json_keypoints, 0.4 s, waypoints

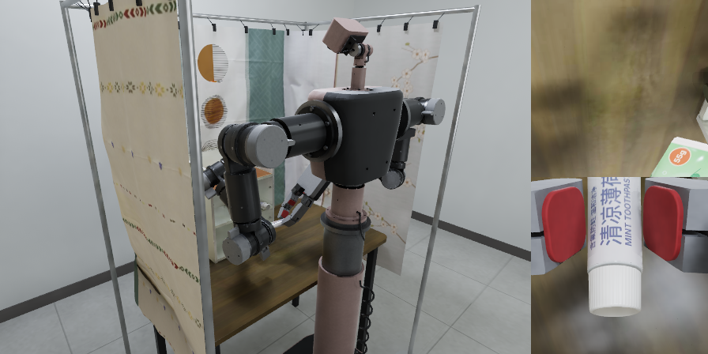R 294 8 166, 26 54 -80, 91 -42 2, 25. L 294 158 104, 16 -37 -92, 99 1 17, 106. Camera -596 848 805, 72 -60 -34, -64 -77 0
{"right": {"points": [262.1, -56.4, 262.2, 273.5, 17.6, 165.8, 313.9, -1.1, 166.5]}, "left": {"points": [274.9, 202.3, 213.8, 356.3, 158.4, 114.7, 232.2, 157.7, 93.1]}}

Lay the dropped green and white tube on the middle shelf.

{"right": {"points": [257.3, -58.1, 287.1, 276.9, 16.1, 192.3, 315.0, -5.5, 193.4]}, "left": {"points": [274.2, 201.5, 214.1, 355.6, 157.4, 115.1, 231.4, 156.9, 93.5]}}
